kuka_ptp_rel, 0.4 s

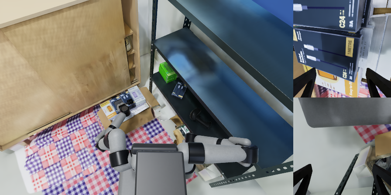R joints -78 83 -118 -141 9 54 -50, 77 -225 441, -43 -1 -90, 89 -15 -43, 89. L joints -9 29 -28 -97 -52 57 -54, 503 270 300, 33 20 -92, -78 -48 -39, 71. Camera -174 29 1640, 51 1 -86, 3 -100 1

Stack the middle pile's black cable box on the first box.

L: PTP_REL {A1 0.65, A2 -2.63, A3 0.95, A4 3.99, A5 -0.09, A6 -2.49, A7 2.59}
L: GRIP(72.7)
